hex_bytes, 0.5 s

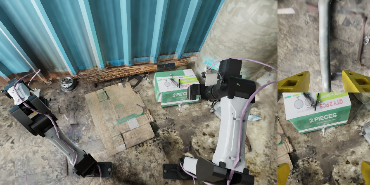R 298 535 362, 2 87 50, 100 -1 -2, 94. L -553 788 409, -5 99 9, 93 2 38, 41. Camera 855, 2 82 56, 100 -3 0

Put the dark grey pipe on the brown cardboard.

80080080080080080000093E7DB8FC7F17EB81090A
